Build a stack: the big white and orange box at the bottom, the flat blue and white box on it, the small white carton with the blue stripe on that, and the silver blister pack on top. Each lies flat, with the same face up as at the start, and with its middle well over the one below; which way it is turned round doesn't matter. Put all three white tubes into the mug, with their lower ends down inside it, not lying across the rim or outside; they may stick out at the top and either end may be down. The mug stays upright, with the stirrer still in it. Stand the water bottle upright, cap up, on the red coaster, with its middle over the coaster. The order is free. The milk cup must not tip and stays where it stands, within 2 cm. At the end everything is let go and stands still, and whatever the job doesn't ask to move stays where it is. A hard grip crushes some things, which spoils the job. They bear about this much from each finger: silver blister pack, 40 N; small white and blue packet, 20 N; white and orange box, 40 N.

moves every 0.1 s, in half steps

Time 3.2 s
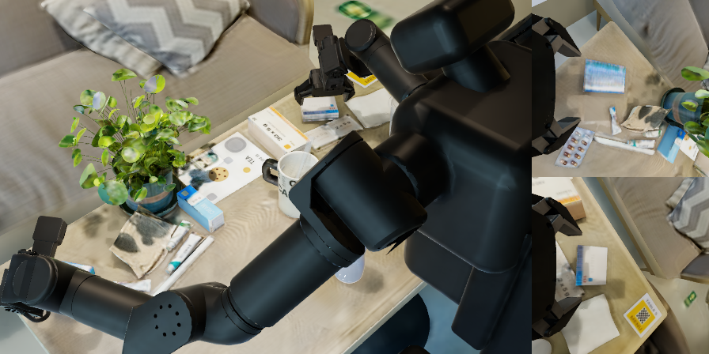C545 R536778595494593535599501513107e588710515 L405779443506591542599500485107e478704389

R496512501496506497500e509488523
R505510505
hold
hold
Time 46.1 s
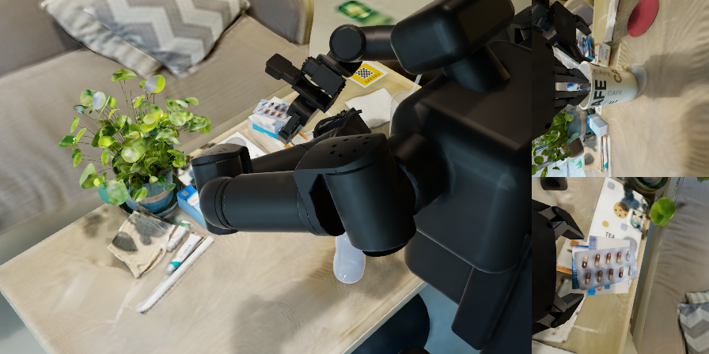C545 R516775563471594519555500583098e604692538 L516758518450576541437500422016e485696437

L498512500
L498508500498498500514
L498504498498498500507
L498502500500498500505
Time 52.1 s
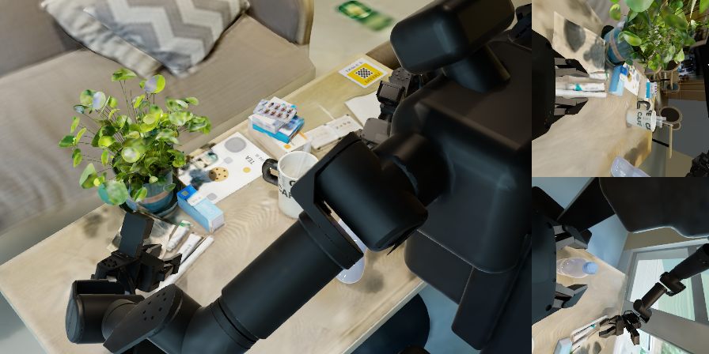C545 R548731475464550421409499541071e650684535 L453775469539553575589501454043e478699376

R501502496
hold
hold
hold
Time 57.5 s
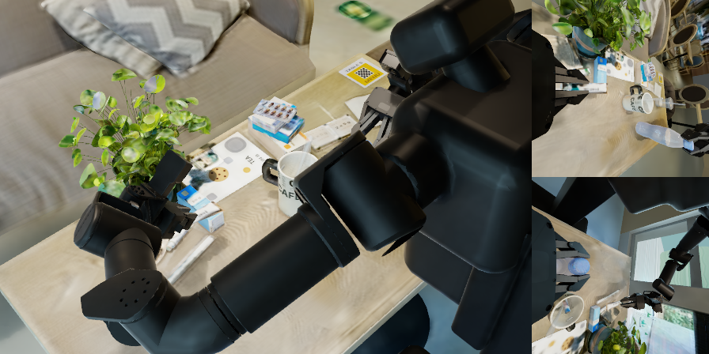C545 R548729499445550433423500563033e659672534 L465754478541571557573512433014e471686371

R508496564500514500490 L531462522494518515490
R507496568500516502490 L535460527494520517490e496502516
R505496565502514502490 L535462527494518515490e496506518
R507498566500514500490 L536462531496516514490
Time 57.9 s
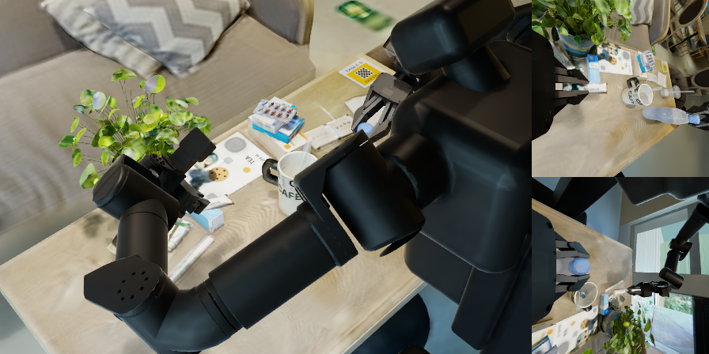C545 R550730512439550439429501571033e661668533 L471748482538579548562516423014e470685375

R507498568500514502490 L536462529494518517490
R508500564502514502490 L539466527494518515490
R508500564500514500490 L538466529496518514490
R507502570500516500490 L540468530494520515490
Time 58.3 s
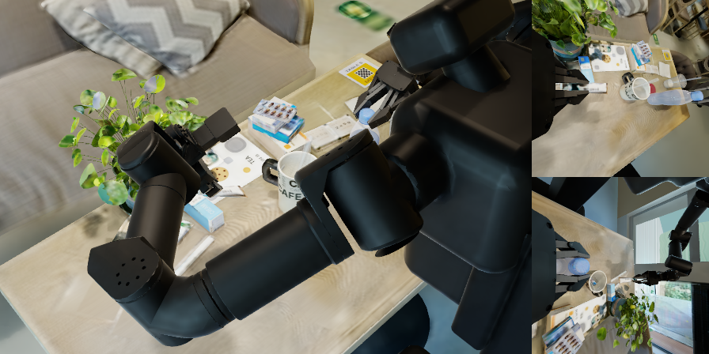C545 R552731525433550445437501578033e662665533 L477742487534586538551518416014e468686381

R505500565502514502490 L539470527494518515490
R506504563502514502490 L542468532494520517490
R507508568500516502490 L548466535491522521490
R504506547500510502490 L539474527494516513490
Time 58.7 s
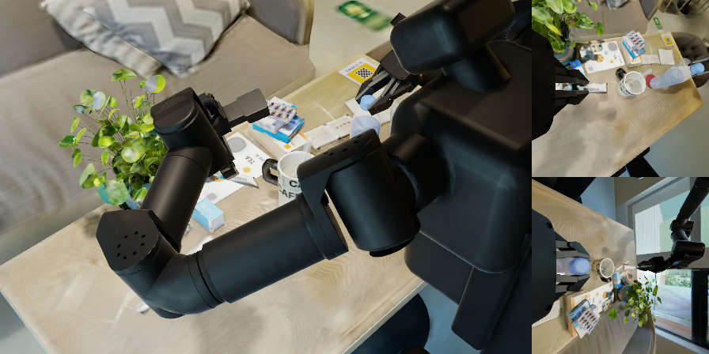C545 R554733538428551453445501584033e663665533 L486737493527592529536518409013e466686392

R500508530500506502490 L541476528494518513490
R498510528500506502490 L546476532489522521490
R499508520 L540478530494516513490
R499506506 L539480527494516513490
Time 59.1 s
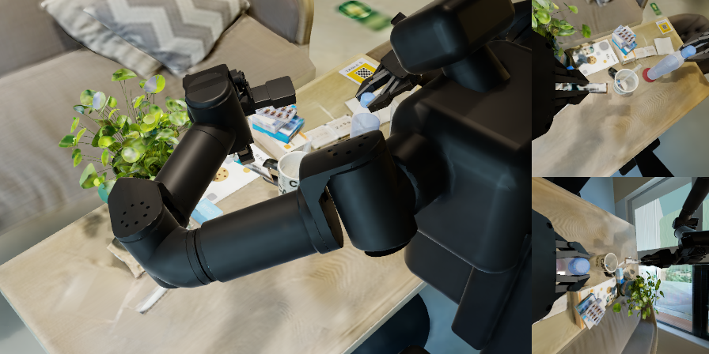C545 R554735543426551455448501586033e662667533 L493733498520596520524515404013e466685404

R498508502 L544480532489522519490
R498506502 L539482527496518514490
R496502499 L533488527494514515490
R496500499 L546488532489520521490
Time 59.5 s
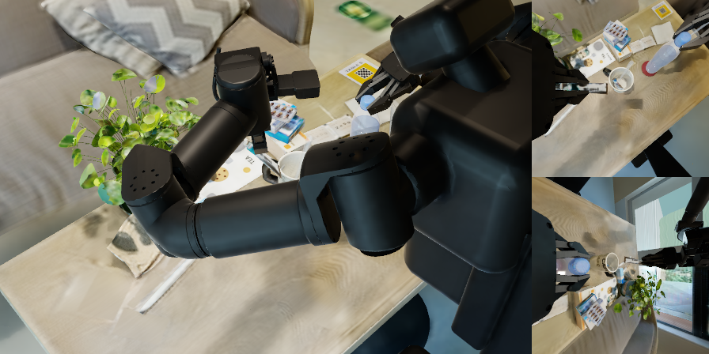C545 R554737543426551455448501586033e661668533 L501730503510599512509511401013e467682417

L540488530494518513490
R496496499 L529494524494514511490
R496496499 L531498524492514515490
R496496499 L539496527494516515490e514456562
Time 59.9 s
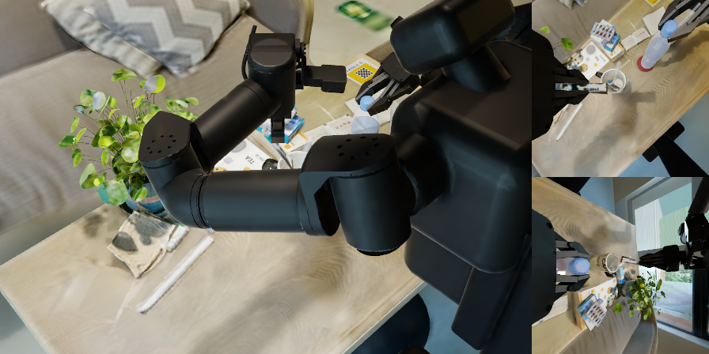C545 R554738543426550455448501585033e661669533 L509729509502600507497507400013e470679430

R498496500 L520498515497508508490e503454537
R498496502500500502533 L510498513497506508490
R498498502500500500533 L512502514495508509490
R502502500500500498525 L519502513497508508490
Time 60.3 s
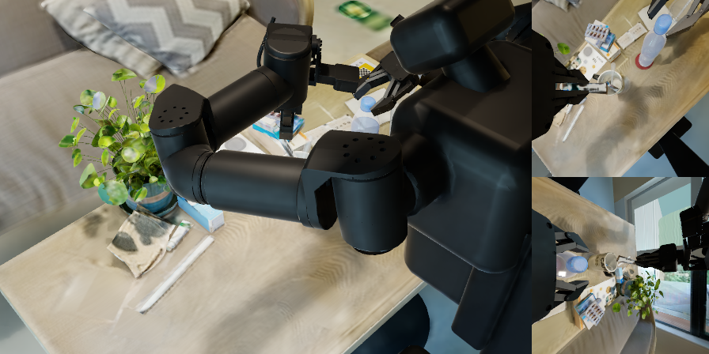C545 R554737543426550455448500586057e661669533 L512730511497600504492504400013e472673436

R502502498500500500508 L513500510497506506490e509470525
Re505508495 L509500507497506506490e505466523
R502506500 L503496508499504506490
R500504498 L507500507499502504490
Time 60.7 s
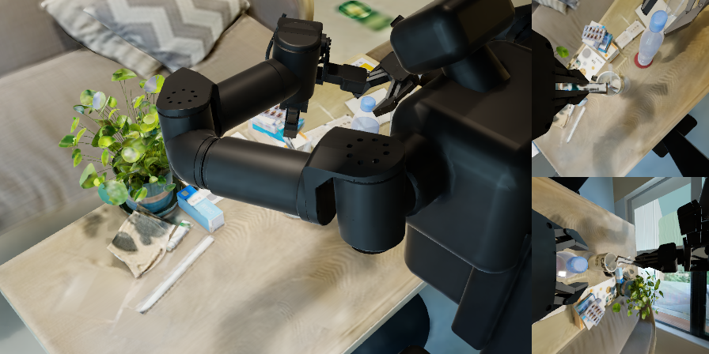C545 R554737543426550455448500585064e662670533 L514730513493600503488502401013e474668441

L509502507497504504490
L509502507497504504490e508476519
L505500505e504474515
L499496504
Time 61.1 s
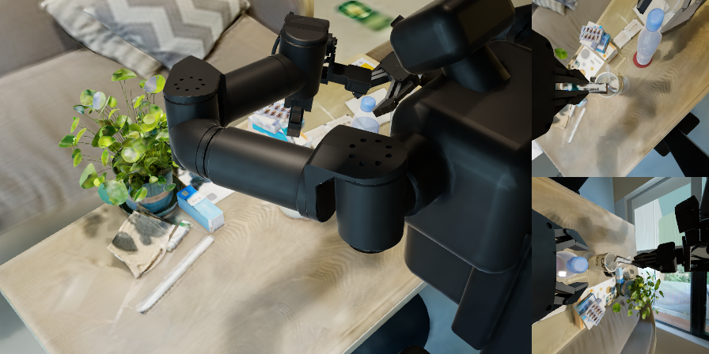C545 R554737543426550455448500586064e662670533 L516730514491600502486500401013e475666443

hold
hold
hold
L500508500
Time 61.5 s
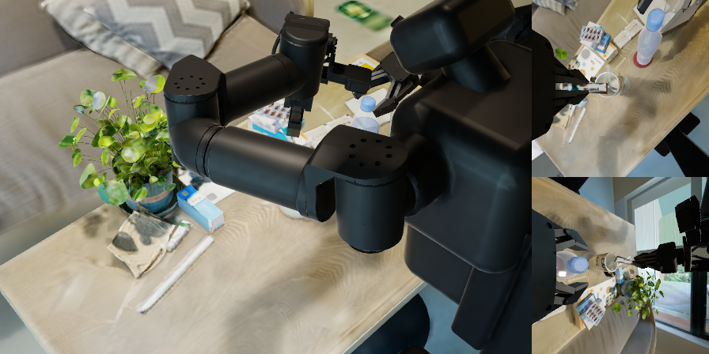C545 R554737543426550455448500586064e662670532 L516730514491600502486501401013e475666443

L500516500
L498538498
L499554496
L501566494
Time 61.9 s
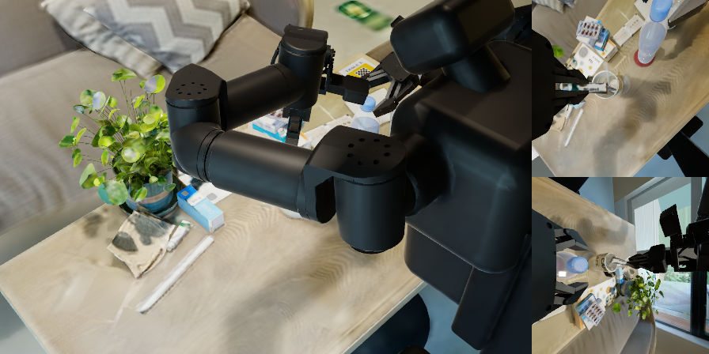C545 R554737543426550455448500586064e662670532 L515736514491600502486501401013e476668443

L503562496
L503550496
L502540498
L502534498
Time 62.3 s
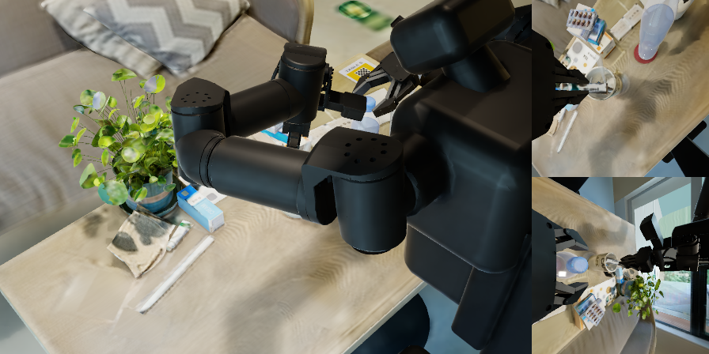C545 R554737543426550455448500586064e662670532 L515747514491600502486501401013e477673443

L502530498
L502524498
L500520498
L500516498
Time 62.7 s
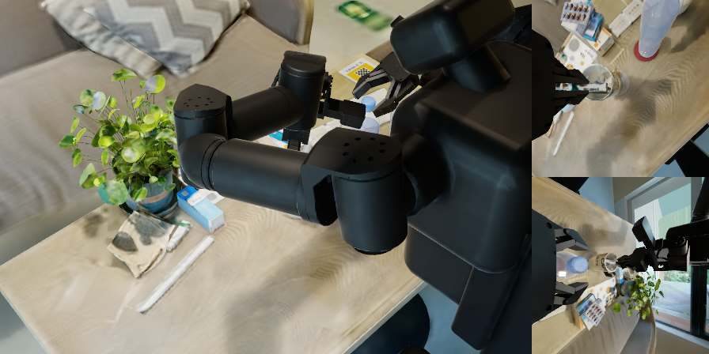C545 R554737543426550455448500586064e662670532 L515751514491600502486501401013e478675443

L502514500
L502514500
L502514498
L502514498e505520495
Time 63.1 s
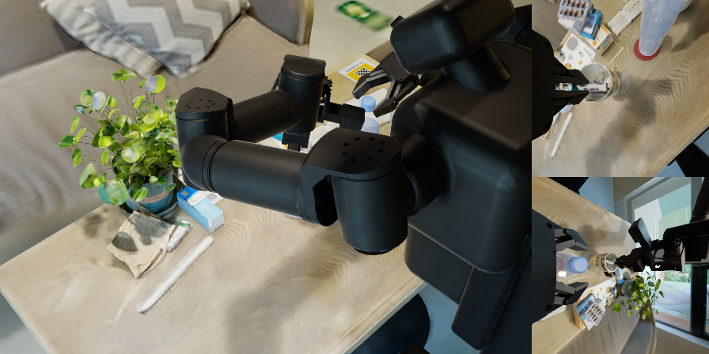C545 R554737543426550455448500586064e662670532 L515754514491600502486501401013e478677443

L502508500500502500514e503518496
L502504498498500498513
L500498500500500500510
hold
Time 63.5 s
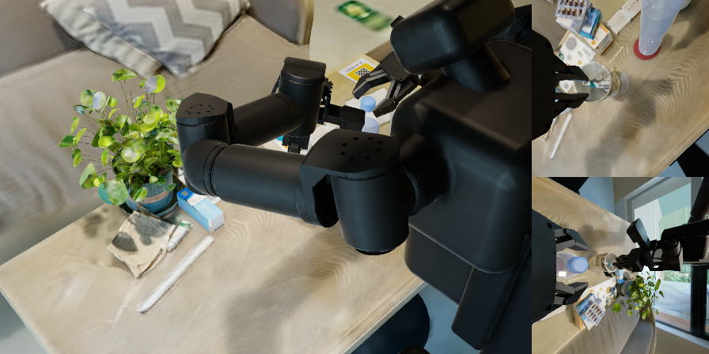C545 R554737543426550455448500586064e662670532 L515755514491600502485501401024e479679443

hold
hold
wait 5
R506496503 L500492500
R511494508 L500484500
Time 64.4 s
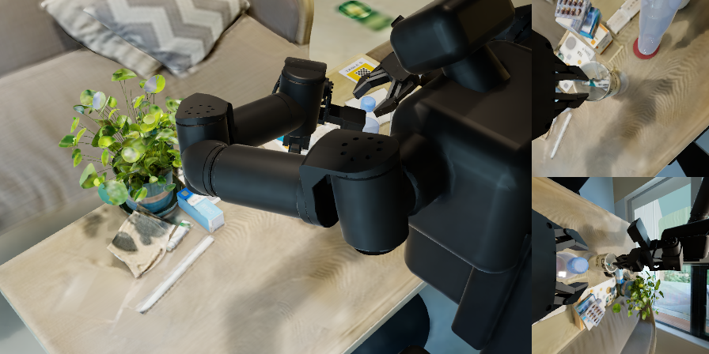C545 R554737543426550455448500585064e662670532 L516755513491600502485500401024e479679443

R520486515 L492476499503496496500
R528482520 L486472496503492494500
R533472523 L473480490508486489500
R535464523 L466488485510482485500
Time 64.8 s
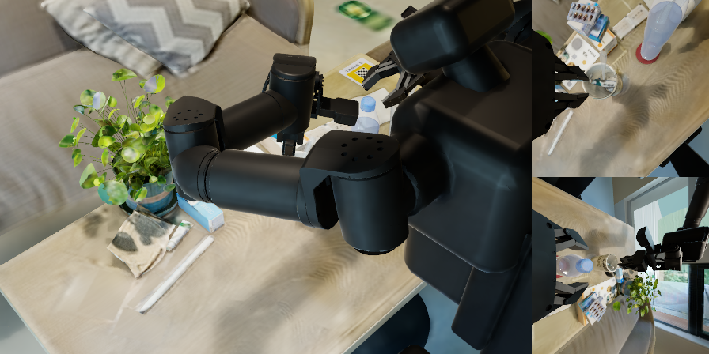C545 R560732546426549455448500585064e664664532 L512750512496600505492504400024e474678437

R531452522 L453506476511476479500
R526446518 L453518474513474478500
R517446512 L448524469513472478505
R509448509 L452524469513474476505
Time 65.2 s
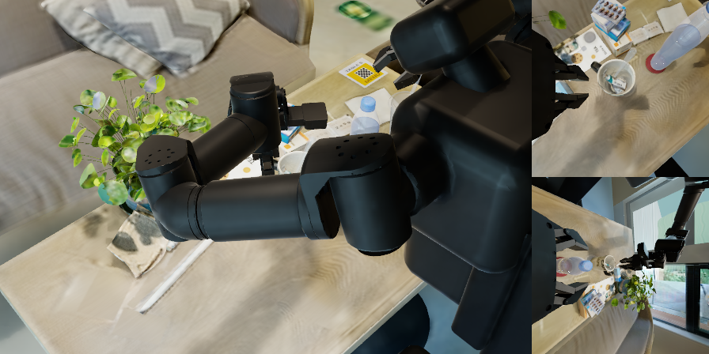C545 R564722549426549455448501585064e666655531 L502753507510598515512514402027e469683421

R505460505 L449524471513472476506e490534412
R503472504 L447524473513472476500e495532415
R502486502 L449524471513472476500
R500494502 L443524470513470478500
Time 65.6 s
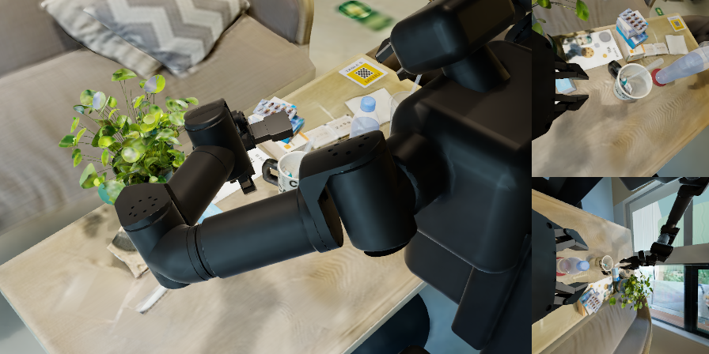C545 R565717549426550455448500585064e667651530 L491758501523593528534519408031e467688404

L443524470513472478500
L443526472513472478500
L441526472513470478506
L441526470513470476506
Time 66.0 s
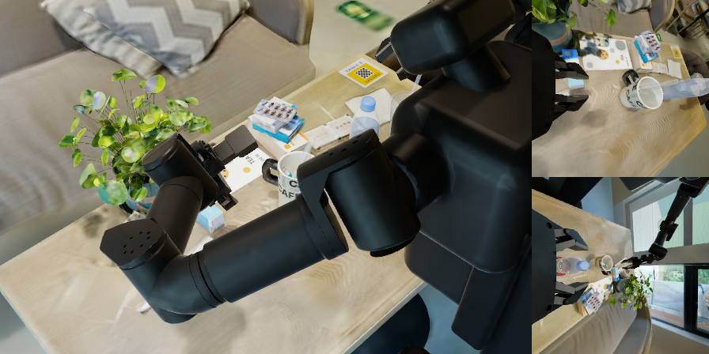C545 R565717550426550455448500585064e667651530 L481762496531585543555521419034e468690391

L440526468513472478506
L440528468511472477500
L441526470511470477500
L439526470513470478500
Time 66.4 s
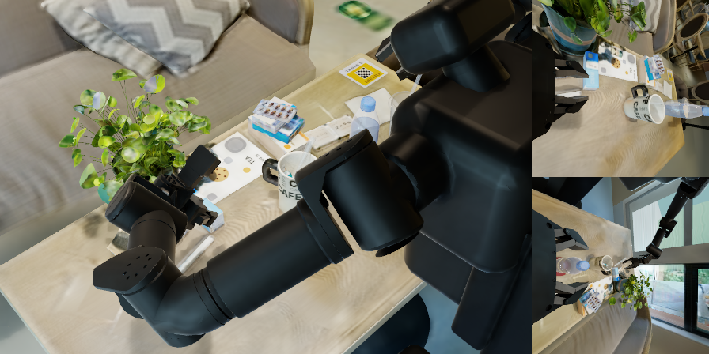C545 R565717550426550455448500585064e667651530 L471766491535576555571517432038e470691383

L439526470513472478500e520522474
L440530468511472477500e521526481
L466520481506482487500
L472518484506484489500
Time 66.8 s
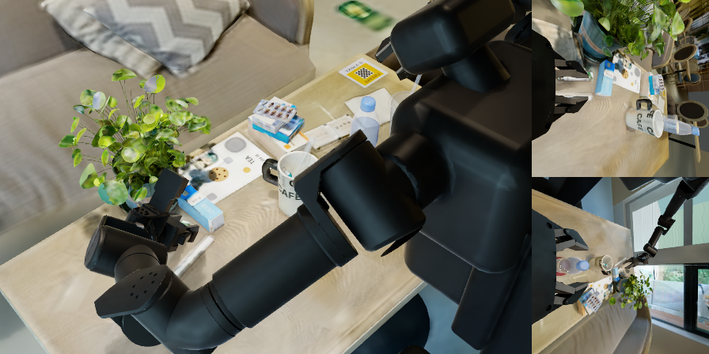C545 R565717550426550455448500585064e667651530 L460770485534565568584511447038e473695379

L467510488510482485500
L462520481508482487500
L479512489505490493500
L485508492503492492500
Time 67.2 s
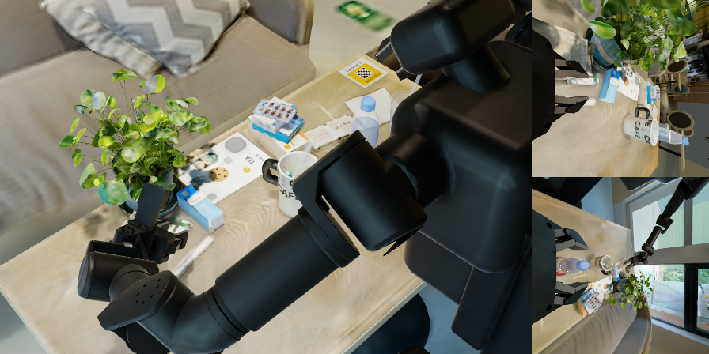C545 R565717550426550455448500585064e667651530 L455773483532559574590506456038e475697379

L483506494505490493500
L481508491503490494500
L485508494503492494500
L486504498505494495500
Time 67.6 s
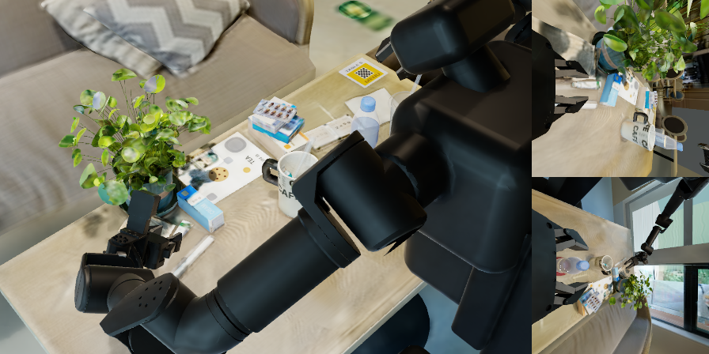C545 R565717550426550455448500585064e667651530 L452774481531556577592503461038e476698379

L492506497503496496500
L492504497503496496500
L490502497503494496500
L488506496503494494500
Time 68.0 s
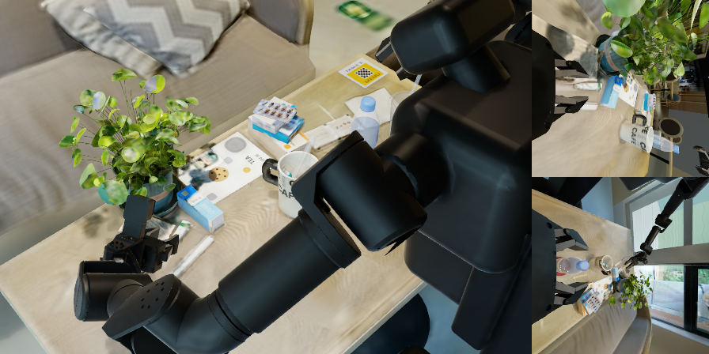C545 R565717550426550455448500585064e667651530 L450774480530554579593502463038e476699380

L492504499
hold
hold
hold
hold
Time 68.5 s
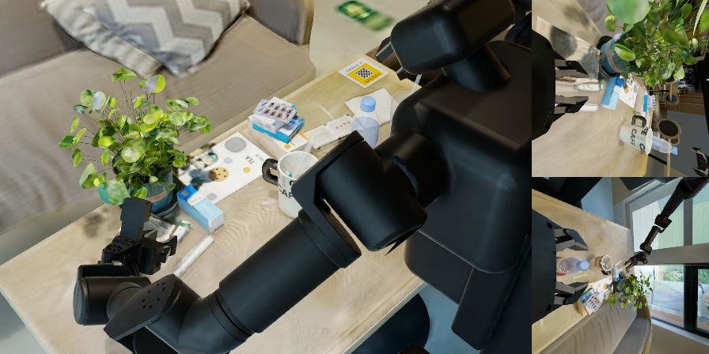C545 R565717550426550455448500585064e667651530 L449775480530553580594500465038e477700380

L500504502500500500489
L501510504500500500489
L501512506500502500492
L501512506
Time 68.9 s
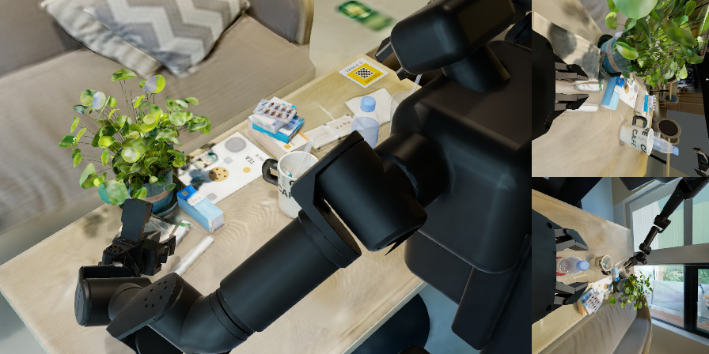C545 R565717550426550455448500585064e667651530 L450776481530552580593500464028e477701382

L501512506
L503512504
L504508503
L501508504
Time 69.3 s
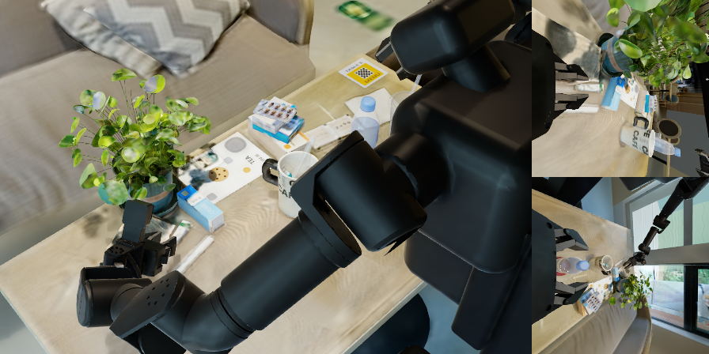C545 R565717550426550455448500585064e667651530 L450778482530552580593500464028e478703384

L501510506
L503512506
L503512506
L505514507
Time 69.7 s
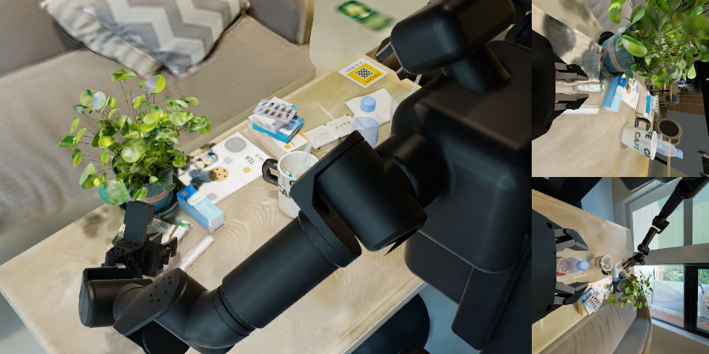C545 R565717550426550455448500585064e667651530 L450780483530552580593500464028e479704386

L505512507500502502500
L504508503
L501508504
L501512506
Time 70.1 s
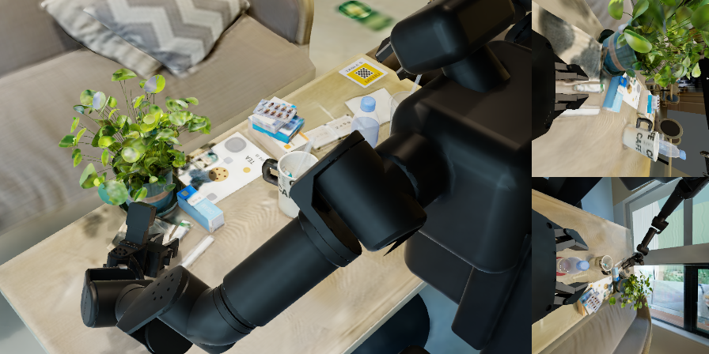C545 R565717550426550455448500585064e667651530 L450782484530553579593501464028e479705388

L505512507
L503512506
L501508504500502500479
L502504502498502500479
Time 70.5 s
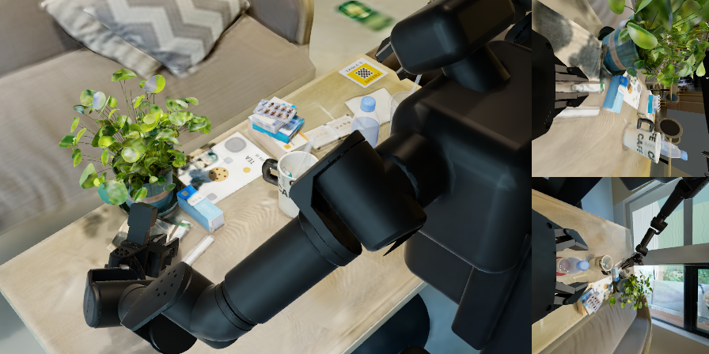C545 R565717550426550455448500585064e667651530 L451784485531552579593501463017e480707391

L500502498498500500487
L500500498500500500495
L500502498500500500495
hold
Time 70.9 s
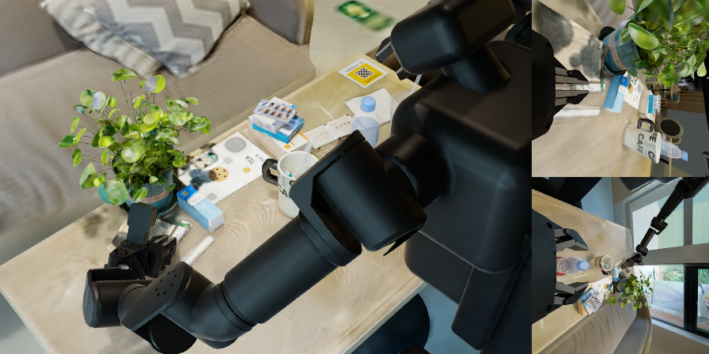C545 R565717550426550455448500585064e667651530 L451784485531553579593501463012e480706391

hold
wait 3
L500492498
L501482496
L504464486497504506490
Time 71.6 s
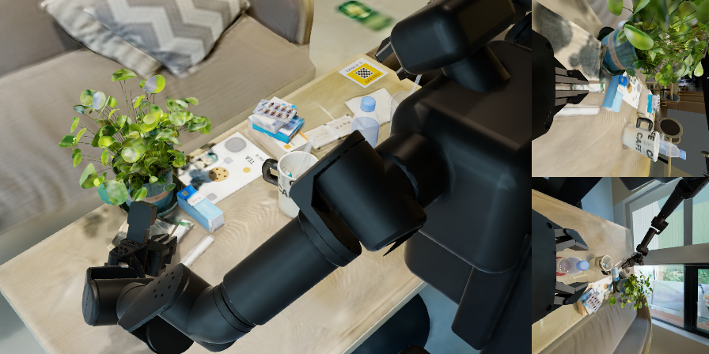C545 R565717550426550455448500585064e667651530 L451782484531553579593501463012e479704388

L511452479497510510490
L522440469494518515490
L533438462491522519490
L540434459491526521490
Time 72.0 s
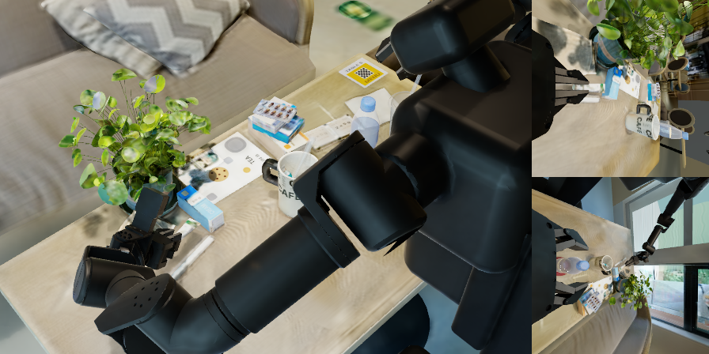C545 R565717550426550455448500585064e667651530 L455772479533560573588507454012e474695376

L542436459491528523490
L543434463491528525490
L547434468491526525490
L554434477491528525490
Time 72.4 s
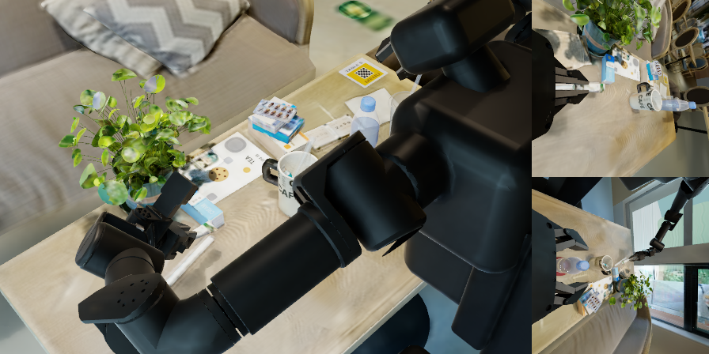C545 R565717550426550455448500585064e667651530 L464760470535571561575517437012e471681366

L555434483491528525490
L561436496491528525490
L562438504489528525490
L566440517491530523490
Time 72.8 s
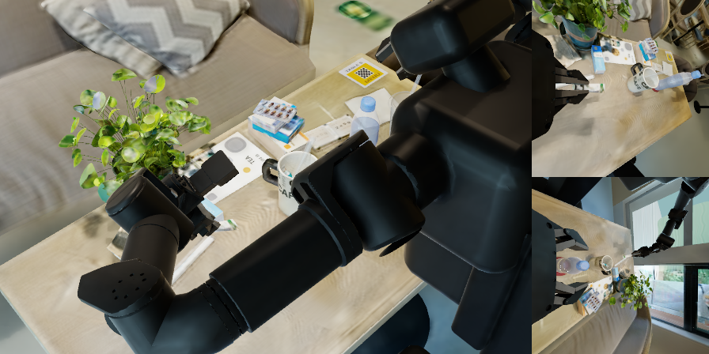C545 R565717550426550455448500585064e667651530 L477748468532584545555522420012e470674363

L565442527493528525490
L564452537493526523490
L563458541493526521490e491546553
L544472530496518514490e496538542
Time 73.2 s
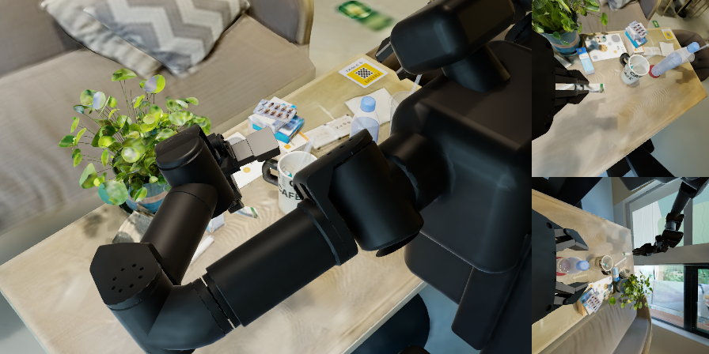C545 R565717550426550455448500585064e667651530 L488741473525591534538523410012e468679370

L544474536498518512490
L543478540491522519490
L543478538496518514490
L541482542496518514490
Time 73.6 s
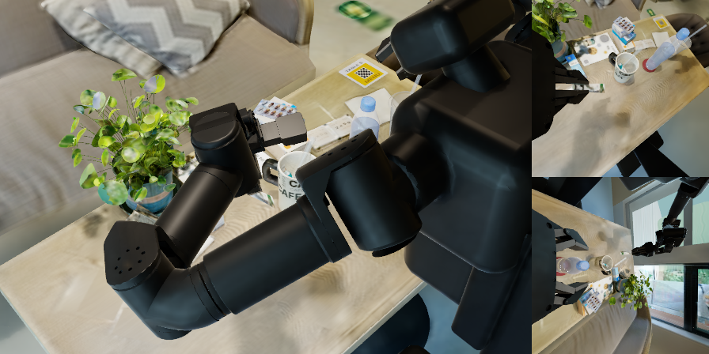C545 R565717550426550455448500585064e667651530 L496736480520594527524523405012e467685382

L540484546491522519490
L537486541494518515490
L532490545494516515490
L535492553491520519490
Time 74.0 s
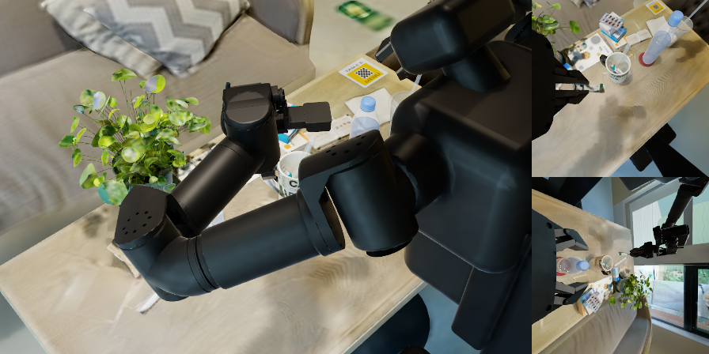C545 R565717550426550455448500585064e667651530 L504734489510598518506518402012e467687402

L532492545496518514490
L528494544494518515490
L531496553491520521490
L528494548494518515490
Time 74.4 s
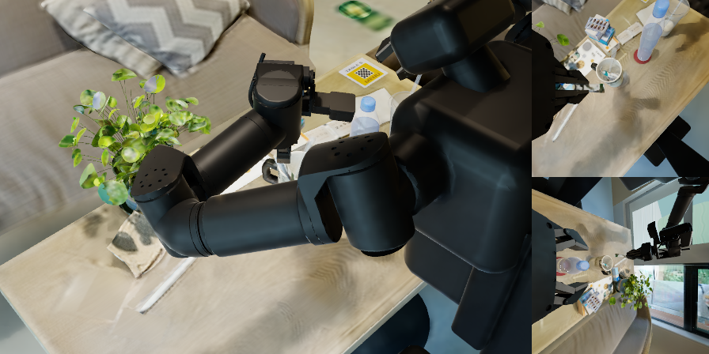C545 R565717550426550455448500585064e667651530 L511733498501599513492513401012e469686418

L524496544494516515490e508456576
L524498546494516517490e512448580
L522494547496518518490
L511496526497510510490
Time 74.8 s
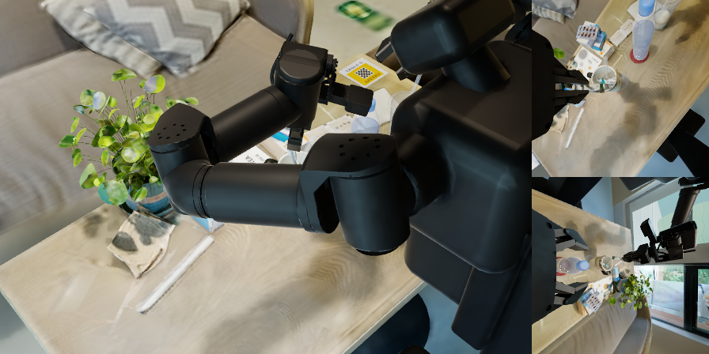C545 R565717550426550455448500585064e667651530 L516733507492599509479507402012e472679433

L510496519497506508490
L511498522497508508490e511460540
L513498524497510508490e511454540
L503494521499506508490
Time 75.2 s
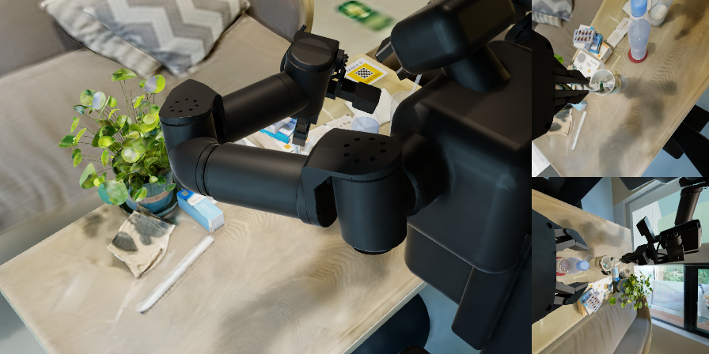C545 R565717550426550455448500585064e667651530 L519733511488599507474504404012e474673440

L506496517499504506490
L504498513497504504490
L505498511497504504490e508470519
L505498511499504504490e508466519
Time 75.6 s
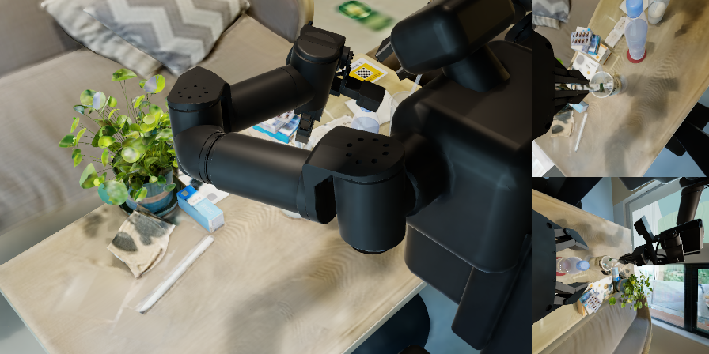C545 R565717550426550455448500585064e667651530 L521733513485599506470501405012e477670444

L502494514501504506490
L503496510499504504490
L501498506
hold
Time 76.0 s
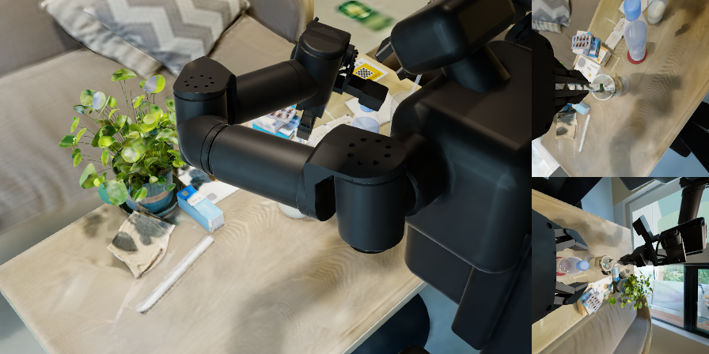C545 R565717550426550455448500585064e667651530 L521733515483598506468501405012e478667446

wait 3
L502506500
L504512501
L506532501
L508548501
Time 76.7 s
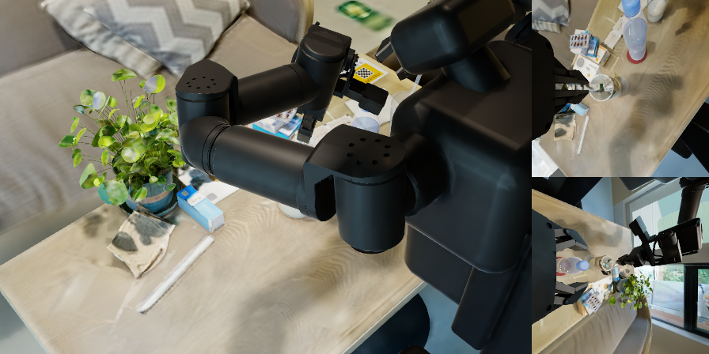C545 R565717550426550455448500585064e667651530 L522735515483598506468501405012e479668447

L506560499
L502558498
L500546498
L502536498
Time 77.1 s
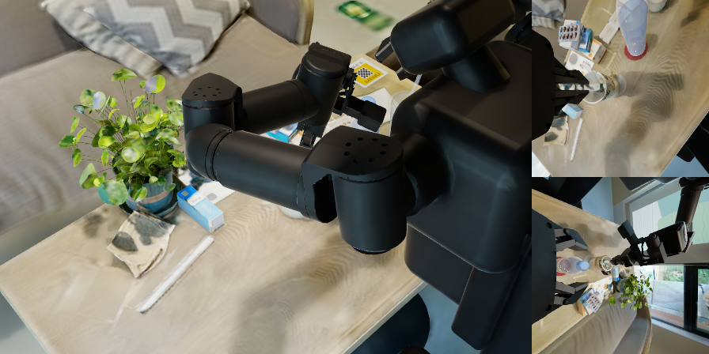C545 R565717550426550455448500585064e667651530 L522746515483598506468500405012e480673447

L502530500
L502528500
L500522500
L502518500
